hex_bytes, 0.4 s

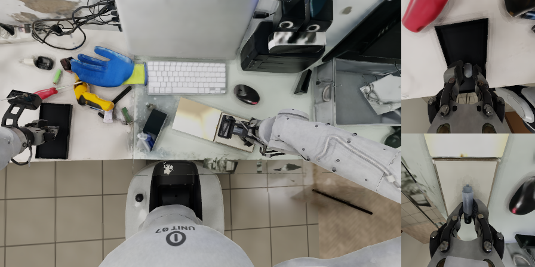R 237 704 38, -17 98 5, 26 -1 96, 19. L -403 715 43, 5 96 26, 99 -1 -17, 20. Camera 733, 12 99 4, 99 -12 0

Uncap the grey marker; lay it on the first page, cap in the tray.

7FC808811800800800FFF7F9807814800800800FFF
